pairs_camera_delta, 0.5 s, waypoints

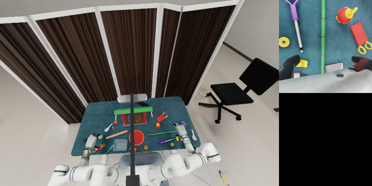R 371 385 1127, -31 39 87, -14 -92 37, 96, tips -1 75 134, -7 159 136, -14 82 80, -29 82 69, -48 84 66. L -391 470 1061, 52 29 80, -6 -92 38, 96, tips -1 69 132, 9 156 139, 14 82 76, 29 81 63, 47 85 58. Camera 1255, -4 -69 -73

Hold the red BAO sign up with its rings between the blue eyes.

R: position x=-70 y=-62 z=+172 rotation rx=-10.5 ry=+14.5 rz=-14.3
